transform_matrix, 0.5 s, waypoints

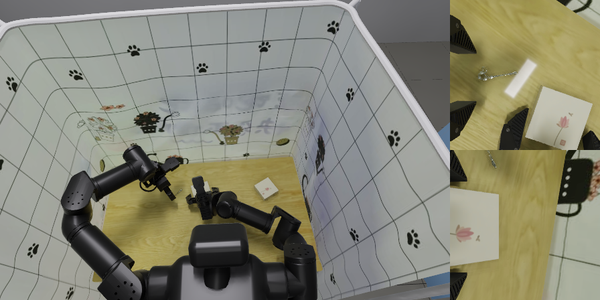R 478 78 10, 61 16 -77, 27 -96 1, 107. L 455 232 72, 6 -8 -99, -82 -58 0, 64. Camera -106 -13 1285, 55 -3 -84, -4 -100 0
right matrix: 0.744 0.268 0.612 0.478 0.214 -0.963 0.162 0.078 0.633 0.011 -0.774 0.010; gripper: 0.107
left matrix: 0.574 -0.817 0.059 0.455 -0.812 -0.577 -0.084 0.232 0.103 0.000 -0.995 0.072; gripper: 0.064

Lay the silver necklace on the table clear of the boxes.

right matrix: 0.744 0.266 0.613 0.436 0.213 -0.964 0.160 0.066 0.634 0.012 -0.774 0.065; gripper: 0.108
left matrix: 0.575 -0.816 0.059 0.455 -0.812 -0.578 -0.085 0.232 0.104 0.001 -0.995 0.072; gripper: 0.065
